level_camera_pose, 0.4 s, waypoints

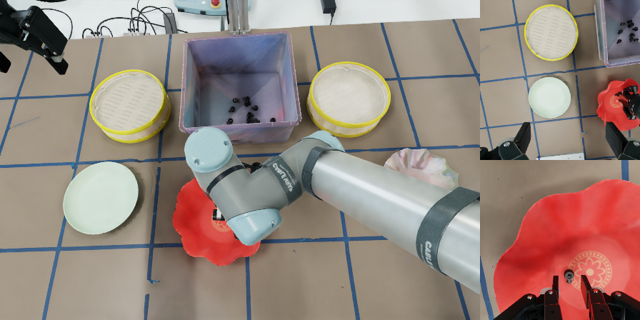R -75 747 222, 0 100 0, -6 0 -100, 32. L -332 363 321, 0 100 0, 100 0 -9, 89. Camera 791, -4 91 41, 100 5 0
R481687305500600500494500400032 L417591330500600500600500491089

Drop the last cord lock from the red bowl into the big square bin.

R482693305500600500494500400031
